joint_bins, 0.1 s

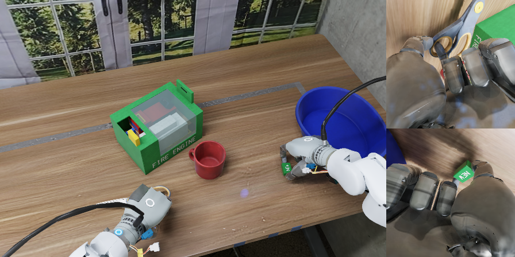R joints -85 -54 3 -123 -42 -21 31, 438 -334 20, -1 -2 -100, -96 29 0, 33, tips -56 -142 234, -56 -187 236, -23 -143 136, -2 -144 133, 17 -151 126. L joints 32 68 75 -133 65 20 -13, 399 51 35, 33 8 -94, 85 -47 26, 5, tips -71 155 214, -72 168 215, -45 148 126, -24 150 123, -4 157 116. Camera 39 67 852, 59 -17 -79, -28 -96 0

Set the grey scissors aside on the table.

129 129 125 130 126 128 126 0 128 128 128 128 128 128 128 128 128 128 128 128 128 128 128 125 136 125 134 119 116 141 0 128 128 128 128 128 128 128 128 128 128 128 128 128 128 128
